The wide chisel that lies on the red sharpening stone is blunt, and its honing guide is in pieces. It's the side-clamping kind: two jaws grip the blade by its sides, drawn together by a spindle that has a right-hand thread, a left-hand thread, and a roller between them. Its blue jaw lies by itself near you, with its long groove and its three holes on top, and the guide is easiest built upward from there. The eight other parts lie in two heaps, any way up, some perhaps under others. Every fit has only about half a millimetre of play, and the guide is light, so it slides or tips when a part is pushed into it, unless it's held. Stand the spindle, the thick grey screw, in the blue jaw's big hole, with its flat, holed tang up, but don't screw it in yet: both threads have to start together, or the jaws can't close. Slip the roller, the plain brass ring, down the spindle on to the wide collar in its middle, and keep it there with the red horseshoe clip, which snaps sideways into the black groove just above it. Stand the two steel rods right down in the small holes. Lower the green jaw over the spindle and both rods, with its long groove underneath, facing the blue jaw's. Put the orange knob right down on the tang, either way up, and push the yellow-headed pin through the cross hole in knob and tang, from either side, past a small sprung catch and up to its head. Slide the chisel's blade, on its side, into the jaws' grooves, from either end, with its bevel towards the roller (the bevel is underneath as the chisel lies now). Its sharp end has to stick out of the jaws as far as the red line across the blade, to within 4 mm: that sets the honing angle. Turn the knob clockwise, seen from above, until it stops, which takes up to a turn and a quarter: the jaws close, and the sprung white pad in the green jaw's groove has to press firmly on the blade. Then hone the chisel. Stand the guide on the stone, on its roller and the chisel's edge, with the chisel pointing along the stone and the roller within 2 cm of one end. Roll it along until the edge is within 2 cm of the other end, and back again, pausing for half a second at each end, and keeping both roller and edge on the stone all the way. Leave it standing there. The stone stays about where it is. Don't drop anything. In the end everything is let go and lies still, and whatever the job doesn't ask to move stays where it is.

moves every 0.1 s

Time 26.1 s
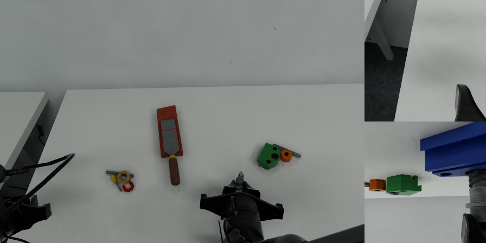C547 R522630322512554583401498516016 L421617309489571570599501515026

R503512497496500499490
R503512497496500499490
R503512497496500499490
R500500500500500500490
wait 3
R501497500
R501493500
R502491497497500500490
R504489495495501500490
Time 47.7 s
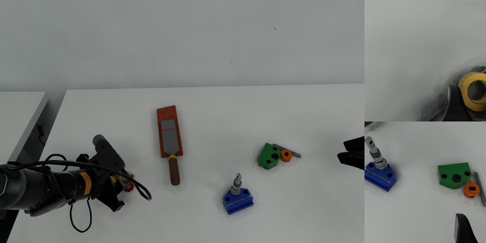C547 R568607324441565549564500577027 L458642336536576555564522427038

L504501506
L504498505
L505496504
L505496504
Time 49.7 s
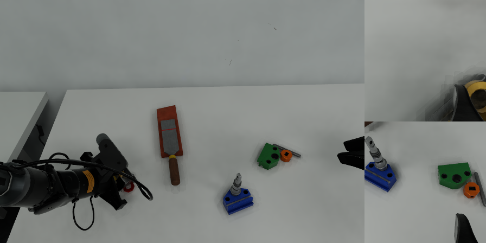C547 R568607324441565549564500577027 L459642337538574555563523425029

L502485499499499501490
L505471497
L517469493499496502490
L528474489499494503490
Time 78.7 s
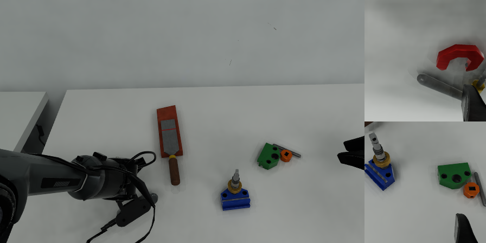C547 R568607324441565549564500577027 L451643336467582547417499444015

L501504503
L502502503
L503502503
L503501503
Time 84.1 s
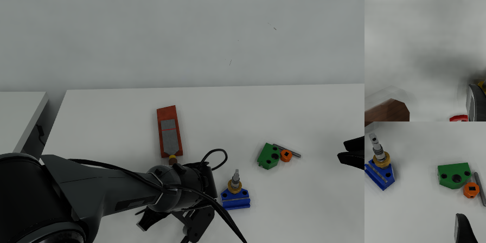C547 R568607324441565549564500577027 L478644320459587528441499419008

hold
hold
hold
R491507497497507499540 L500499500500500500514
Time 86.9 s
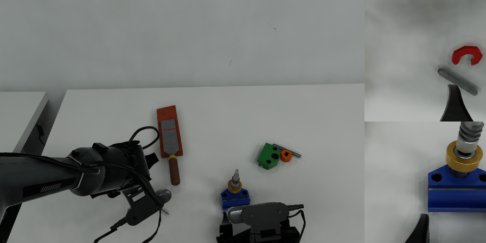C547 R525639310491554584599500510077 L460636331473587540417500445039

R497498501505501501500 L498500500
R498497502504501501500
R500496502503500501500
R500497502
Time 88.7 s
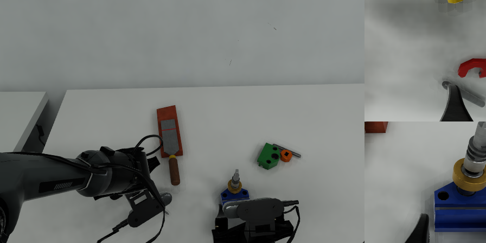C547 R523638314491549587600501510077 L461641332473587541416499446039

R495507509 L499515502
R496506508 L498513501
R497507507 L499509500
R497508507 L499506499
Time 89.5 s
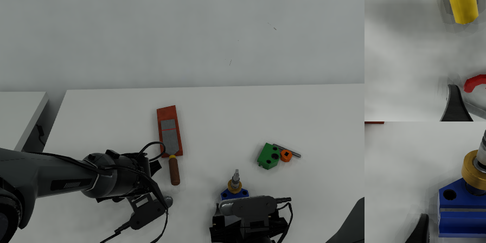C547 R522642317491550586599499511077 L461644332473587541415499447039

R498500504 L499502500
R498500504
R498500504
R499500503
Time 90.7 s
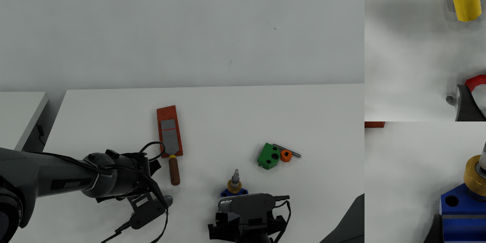C547 R522642318491550586599501510060 L461644333473587541416500446025

hold
hold
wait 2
R502500500500494500490 L502486499500498499490
R503500501500488500490 L503471498500496498490
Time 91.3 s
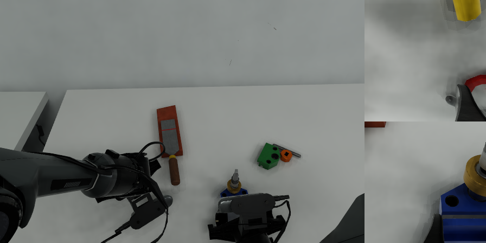C547 R521642318489550586599500513060 L460643332473587541416499445025

R503500500500489500490 L502471499500496498490
R503499500500487500490 L506467501503489494490
R505500499500485500490 L511467503504484490490
R506499499500482500490 L513466503505479488490
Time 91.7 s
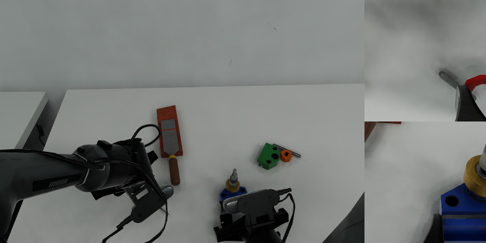C547 R522642319476550583596501527060 L461636332472588538423503436025

R506499499500481499490 L515466502506477486490
R506499499500480499490 L515470501506476486490
R505499499500480500490 L515472500505476486490
R505499499500480500490 L516476500505476486490
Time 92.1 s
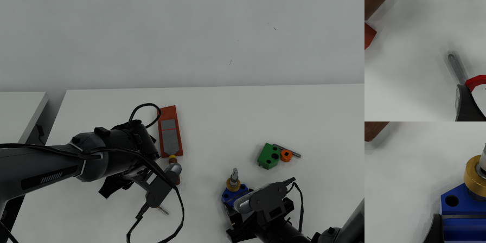C547 R523642320459550577588500547060 L464630332474590535443515419025

R505499498500480500490 L516478500504477485490
R503499497500487500490 L517482500504477485490
R502499496500492500490 L517485501504477485490
R502499496500497499490 L517486501504476485490
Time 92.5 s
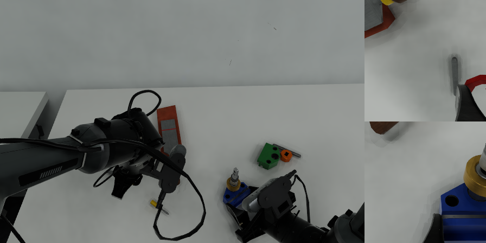C547 R524642321449549571581500558060 L467628331478592531468524408025

R502499496 L517488501503476485490
R502499496 L517490500502476485490
R502499496 L516491500502476486490
R501500497 L515492501501475486490
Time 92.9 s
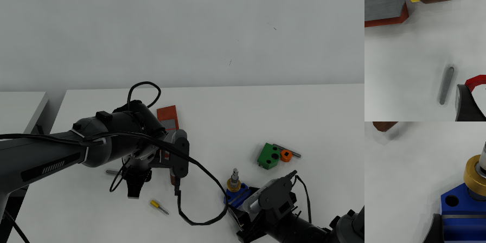C547 R524642320449550570581500559060 L471627331483594528496528404025

L516491501501475486490
L516491501501475486490
L516491501501475487490
L516491501500475487490
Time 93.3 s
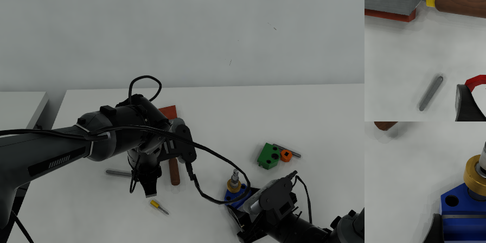C547 R524642320449550570581500559060 L475627331487596524525527407025

L516491501500475487490
L517491501499476487490
L517491501499476487490
L517491501499475487490
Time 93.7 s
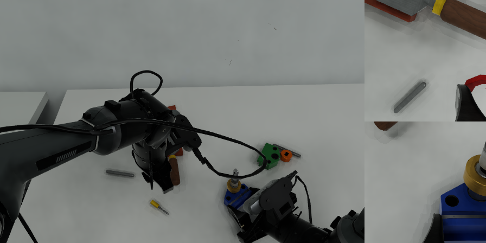C547 R524642320449550570581500559060 L479627330492598520550521416025

L516490501499475487490
L516490502498475487490
L516490502498475488490
L516490502497475488490
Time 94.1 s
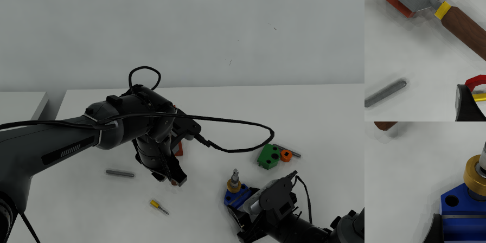C547 R524642320449550570581500559060 L482628330498599516573512432025

L516490502497475488490
L517489502497475488490
L517489502497475488490
L517489502496475489490
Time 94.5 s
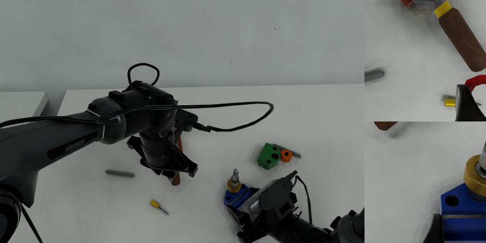C547 R524642320449550570581500559060 L486628329504599511589502454025

L517489502495475489490
L517489501495475489490
L517489501495475489490
L517489501494475489490
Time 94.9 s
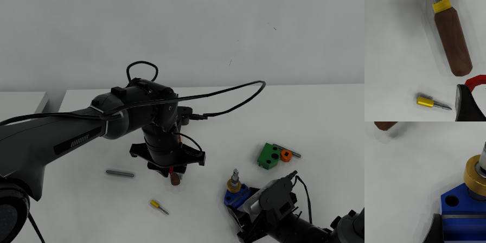C547 R524642320449550570581500559060 L490628328510599507598492481025

L517489502494475490490
L517489502494476490490
L517488502493476490490
L517488502493476490490
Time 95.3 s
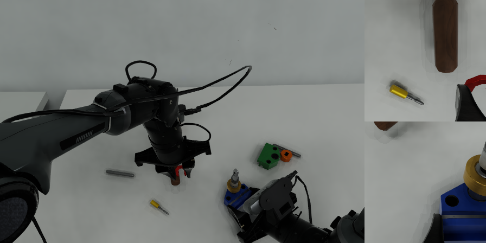C547 R524642320449550570581500559060 L493628328516599502598484508025

L517488502492476491490
L517488502492476491490
L517488502492476491490
L517488502491477491490
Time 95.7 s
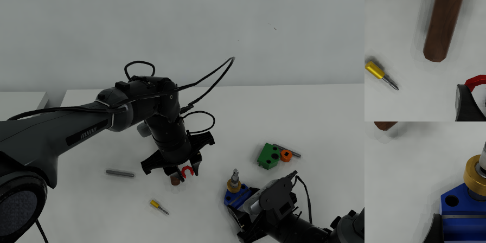C547 R524642320449550570581500559060 L497628328522597498591480536025

L517488502491477491490
L518488501490477492490
L518487501490477492490
L518488501489477492490
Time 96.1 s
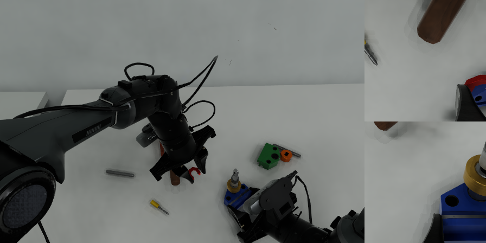C547 R524642320449550570581500559060 L501628327529596493578481560025

L517489502489477492490
L517490502488478492490
L517491502488478493490
L518492502488479493490
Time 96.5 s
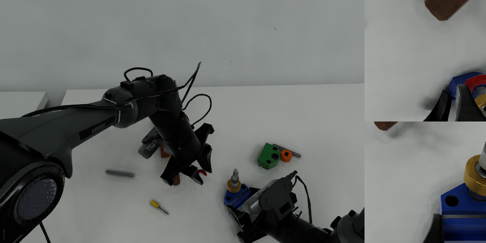C547 R524642320449550570581500559060 L505630327535593488559488580025

L518493503488478493490
L518494503488478492490
L518495503487478492490
L519494502492485494490
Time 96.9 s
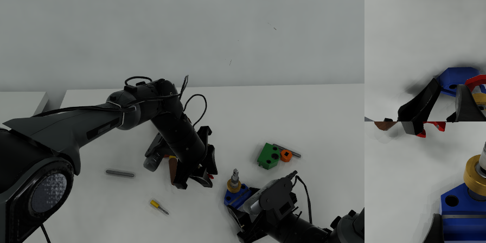C547 R524642320449550570581500559060 L509632326542589483538499592025

L519493501496491495490
L518491502500496496490
L518490502501498496490
L518489501502499496490
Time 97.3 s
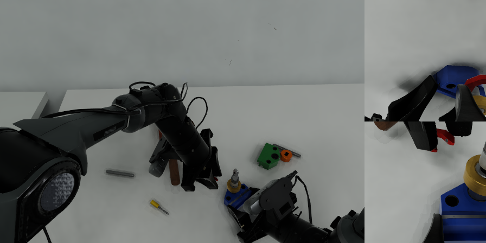C547 R524642320449550570581500559060 L511633326544588483532503595025

L518489501502499496490
L518489501502499496490
L517489501502499496490
L514488502502499496490
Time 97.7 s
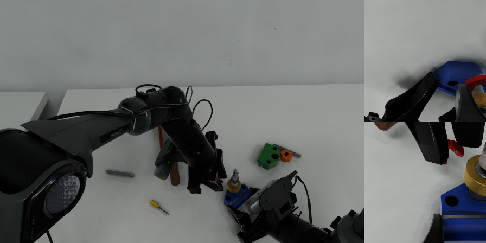C547 R524642320449550570581500559060 L514634325544588483531503595025

L511487503502499496490
L510487504502499496490
L509487504502500496490
L509487504502500496490
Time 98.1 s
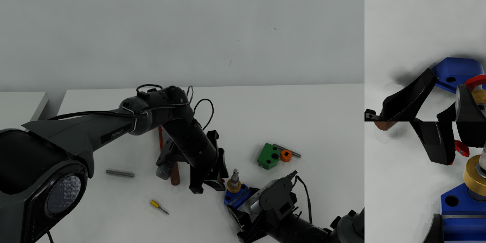C547 R524642320449550570581500559060 L515634325546587483531502595025

L508489502502500497490
L505492501
L503494500
L501495501
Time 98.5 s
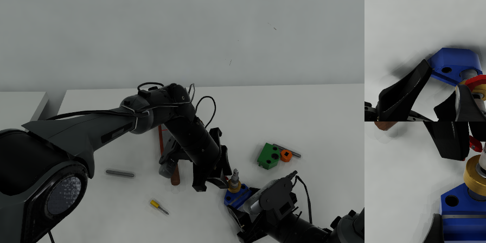C547 R524642320449550570581500559060 L517632326547587484531501595025

L500497500
hold
hold
hold
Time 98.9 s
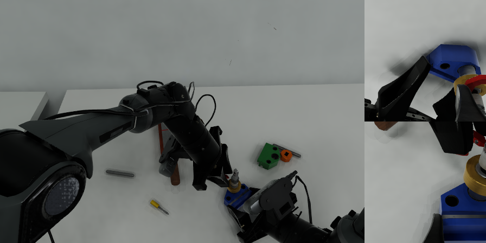C547 R524642320449550570581500559060 L517631326547587485531500595025

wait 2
L501501499502500503490
L503502498503500506490
L503504498503500505490
L502506500502500504490
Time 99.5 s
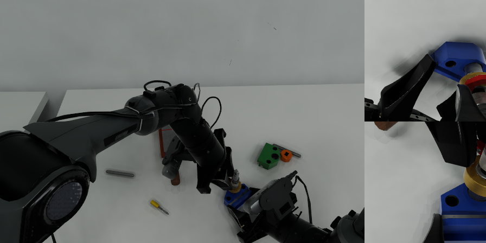C547 R524642320449550570581500559060 L518631324544588485531500595025

L501505502
L501504502
L503504501
L505504500
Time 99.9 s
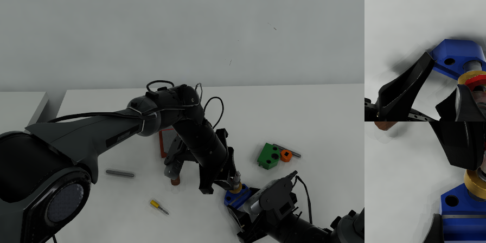C547 R524642319449550570581500559060 L519631324544589486531500595025

L506504498
L507505497
L508505497
L510505496
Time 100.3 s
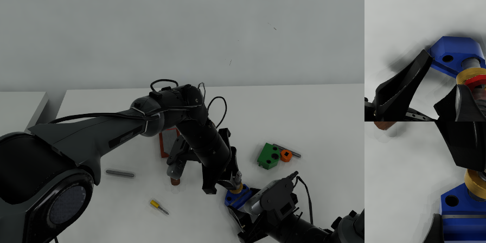C547 R525642319449550570581500559060 L520631324544589487530499595025

L509505495
L511505494
L513505493
L513505492
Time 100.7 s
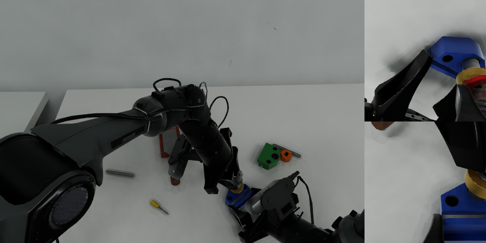C547 R525642319449550570581500558060 L521631324543590488530499595025

L515505491
L517505490
L518505489
L517505489
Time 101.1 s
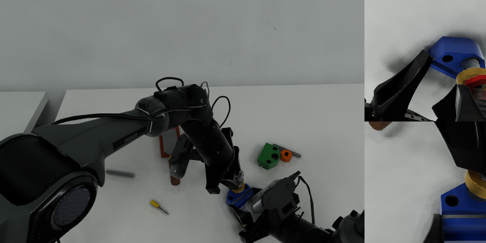C547 R525642320450550571582501558060 L521631325542590488530499595025

R498500499 L516505489
R497500499 L513505490
R497500499 L510505492
R497500499 L508504492
R497500499 L505504494
R497500499 L503504495
R497500499 L502504496
